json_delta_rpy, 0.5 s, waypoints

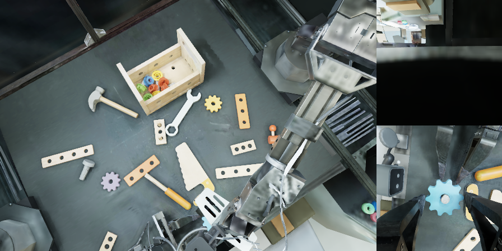R -230 -3 61, -7 32 -95, 98 19 -1, 53. L -221 26 16, -11 -97 -20, 99 -11 1, 22. Camera -120 -7 713, 20 -12 -97, -55 -84 -1

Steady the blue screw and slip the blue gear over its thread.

{"right": {"position": {"x": 0.0, "y": 0.0, "z": -8.0}, "rotation": {"roll": -0.1, "pitch": 0.0, "yaw": 0.1}, "grip": 0.61}, "left": {"position": {"x": -4.0, "y": 12.2, "z": 12.0}, "rotation": {"roll": -1.7, "pitch": 0.8, "yaw": -0.3}, "grip": 0.37}}
